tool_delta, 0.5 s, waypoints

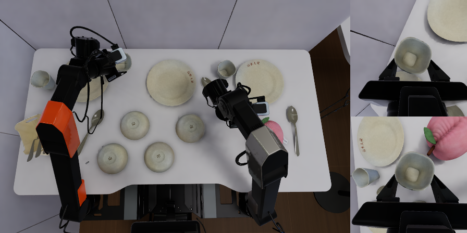R 261 757 191, 53 83 18, 8 16 -98, 68. L -192 765 386, 43 75 51, 44 32 -84, 68. Camera 850, 2 97 23, 100 -2 0

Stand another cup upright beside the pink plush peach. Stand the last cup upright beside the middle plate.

R481556495503520477460 L522515521490515479459
